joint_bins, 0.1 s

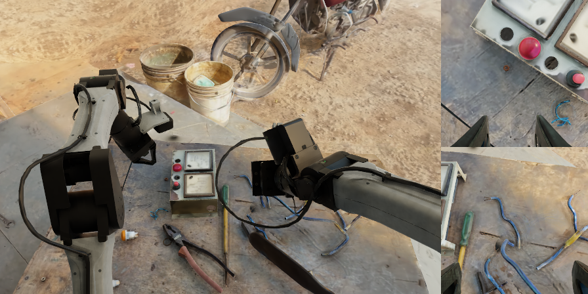R joints 29 87 63 -24 19 21, 385 -83 181, 71 2 -70, 1 -100 -1, 85. L joints 4 138 135 -75 19 59, 518 211 128, 23 -31 -92, -84 -55 -2, 36. Camera -117 72 737, 73 -5 -68, -6 -100 0

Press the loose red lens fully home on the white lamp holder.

128 128 128 128 128 128 220 128 125 129 127 130 128 98
